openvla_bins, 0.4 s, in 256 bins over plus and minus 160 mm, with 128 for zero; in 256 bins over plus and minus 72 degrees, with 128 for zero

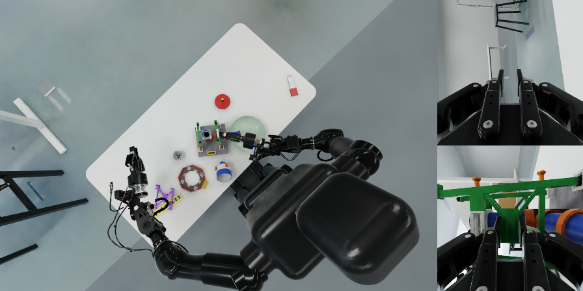R 9 -52 1056, -97 -22 8, 6 9 99, 23. L -365 20 956, -25 -91 34, 10 32 94, 21. Camera 1173, -1 -10 -99

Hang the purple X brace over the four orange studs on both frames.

128 128 128 128 128 128 0 163 175 158 87 99 171 58
